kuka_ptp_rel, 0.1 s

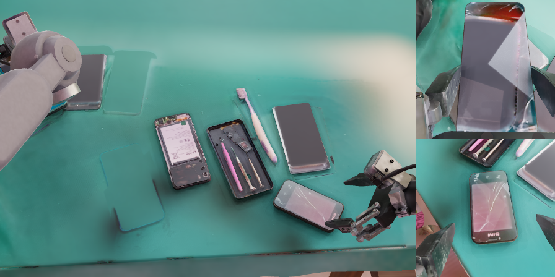R joints 37 17 -84 102 66 -25 -28, 514 -196 56, 35 57 -74, 85 -53 0, 88. L joints -30 -66 80 -46 -138 16 -52, 815 361 65, 58 37 -73, 54 -84 0, 72. Camera 103 45 853, 57 -3 -82, -5 -100 0

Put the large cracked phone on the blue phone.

R: GRIP(88.2)
L: PTP_REL {A1 0.60, A2 0.04, A3 -1.07, A4 0.26, A5 1.10, A6 0.23, A7 -0.03}
L: GRIP(58.7)
